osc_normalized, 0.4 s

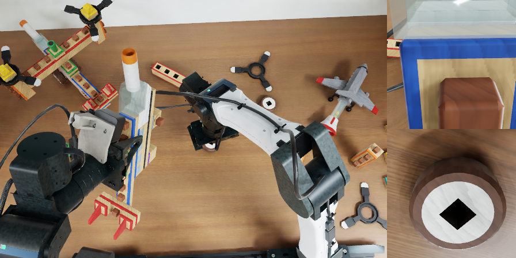R 321 -34 64, -1 -1 -100, 28 -96 1, 77. L 232 141 342, 71 -49 -51, -51 -85 10, 32. Camera 30 27 893, 36 -1 -93, -5 -100 -1

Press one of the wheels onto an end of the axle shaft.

[0.012, 0.006, -0.169, 0.006, -0.007, 0.000, -0.62, 0.000, 0.000, 0.000, 0.000, 0.000, 0.000, 1.00]
